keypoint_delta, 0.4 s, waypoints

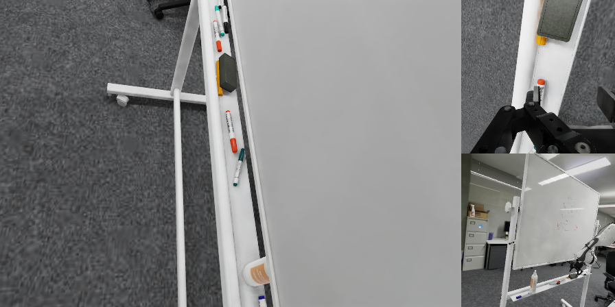R 269 594 569, -36 93 -11, 89 38 27, 66. Camera 708, 27 84 48, 95 -31 0

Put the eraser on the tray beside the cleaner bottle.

R477514593481488538474496502
